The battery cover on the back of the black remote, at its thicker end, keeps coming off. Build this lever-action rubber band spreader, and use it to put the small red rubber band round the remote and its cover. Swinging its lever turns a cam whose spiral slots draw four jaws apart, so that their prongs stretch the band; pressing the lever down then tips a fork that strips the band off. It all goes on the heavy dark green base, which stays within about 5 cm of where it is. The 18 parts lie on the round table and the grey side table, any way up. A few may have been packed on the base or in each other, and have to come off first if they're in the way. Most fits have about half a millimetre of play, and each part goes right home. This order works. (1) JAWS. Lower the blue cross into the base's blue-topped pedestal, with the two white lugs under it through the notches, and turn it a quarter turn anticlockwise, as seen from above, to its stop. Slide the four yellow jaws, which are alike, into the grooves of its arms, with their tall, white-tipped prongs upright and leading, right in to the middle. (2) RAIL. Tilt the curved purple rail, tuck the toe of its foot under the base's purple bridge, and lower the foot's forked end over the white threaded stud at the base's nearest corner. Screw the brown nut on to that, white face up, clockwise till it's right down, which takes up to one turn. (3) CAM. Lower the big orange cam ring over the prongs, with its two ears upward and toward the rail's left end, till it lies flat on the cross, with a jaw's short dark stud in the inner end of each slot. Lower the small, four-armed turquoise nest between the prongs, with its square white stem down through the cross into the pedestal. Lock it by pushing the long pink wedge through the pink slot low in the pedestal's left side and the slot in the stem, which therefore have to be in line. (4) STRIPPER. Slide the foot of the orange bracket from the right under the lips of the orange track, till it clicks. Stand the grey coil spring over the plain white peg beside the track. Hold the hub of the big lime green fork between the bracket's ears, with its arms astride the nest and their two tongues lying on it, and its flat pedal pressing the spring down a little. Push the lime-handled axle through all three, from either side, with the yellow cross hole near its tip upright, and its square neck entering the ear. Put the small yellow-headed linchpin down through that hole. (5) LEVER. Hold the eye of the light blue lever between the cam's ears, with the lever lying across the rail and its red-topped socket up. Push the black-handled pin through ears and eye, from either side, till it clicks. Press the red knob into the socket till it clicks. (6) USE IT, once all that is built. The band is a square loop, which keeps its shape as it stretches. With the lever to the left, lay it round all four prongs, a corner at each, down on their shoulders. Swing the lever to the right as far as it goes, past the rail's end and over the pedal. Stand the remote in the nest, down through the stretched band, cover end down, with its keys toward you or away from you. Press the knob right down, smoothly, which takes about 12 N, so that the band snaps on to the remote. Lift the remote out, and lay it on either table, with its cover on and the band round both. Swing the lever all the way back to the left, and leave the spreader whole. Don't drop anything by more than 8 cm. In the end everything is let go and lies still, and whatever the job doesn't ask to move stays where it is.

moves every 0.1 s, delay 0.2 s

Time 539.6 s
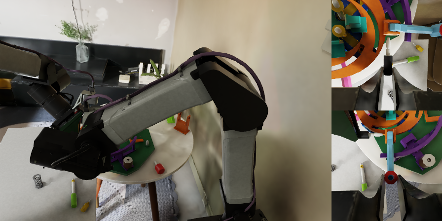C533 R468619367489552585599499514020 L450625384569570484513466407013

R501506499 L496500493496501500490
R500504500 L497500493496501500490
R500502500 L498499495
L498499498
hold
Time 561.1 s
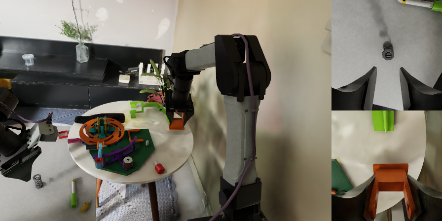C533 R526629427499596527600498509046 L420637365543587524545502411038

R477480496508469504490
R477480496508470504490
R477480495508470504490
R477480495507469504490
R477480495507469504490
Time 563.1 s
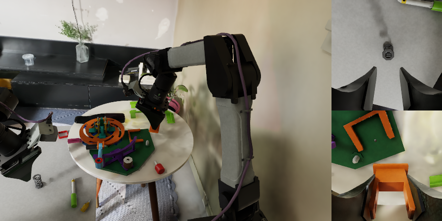C533 R504626419468595504510499599046 L420637365543587524545502411038

R487491489500480502490
R488494489500483502490
R489497490500485502490
R489499491499486502490
R490500491499487502490
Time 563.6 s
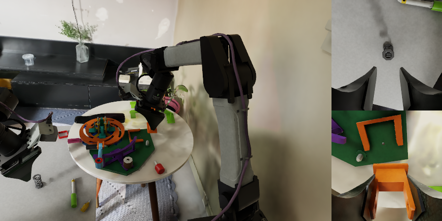C533 R502626418468595497489499599046 L420637365543587524545502411038

R490496492499490502490
R491493492500493502490
R491491492500495502490
R491491492500496502490
R492491492499497502490
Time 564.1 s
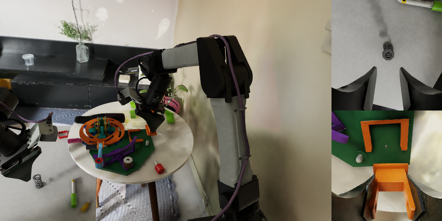C533 R501629417468595494479499598046 L420637365543587524545502411038

R492491493499497502490
R493491494500498502490
R496493496
R498494498
R500494499
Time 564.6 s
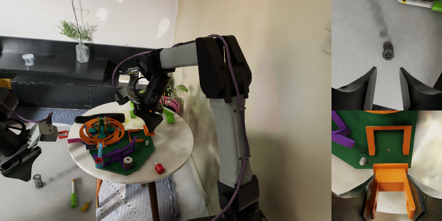C533 R499628416468594492476500597046 L420637365543587524545502411038

R501494500
R501495500
R500495501
R501496501
R501498500
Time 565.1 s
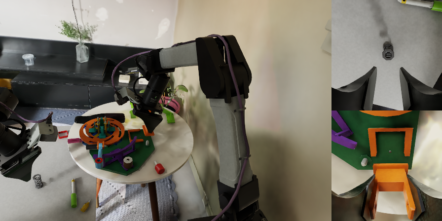C533 R499628415467594492476500597046 L420637365543587524545502411038

hold
hold
R501502500
R501502500
hold
R501502500
R501502500
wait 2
R500505500
R500508500
R500510502
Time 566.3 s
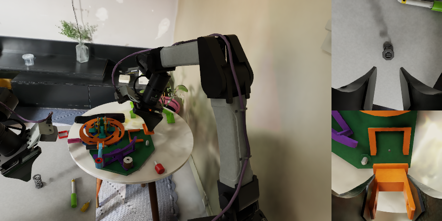C533 R499626415467594493476499597046 L420637365543587524545502411038

R500511504
R499510507
R498511507
R497512507
R497513507
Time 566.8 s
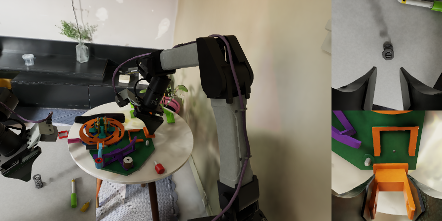C533 R500629414468594491476501597046 L420637365543587524545502411038

R497511506
R497509506
R497508506
R497508506
R497507505
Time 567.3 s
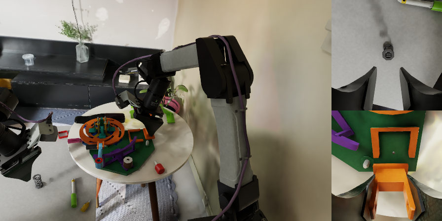C533 R499630414467594492476500597046 L420637365543587524545502411038

R497507505
R498507504
R499507503
R500507501
R500506500
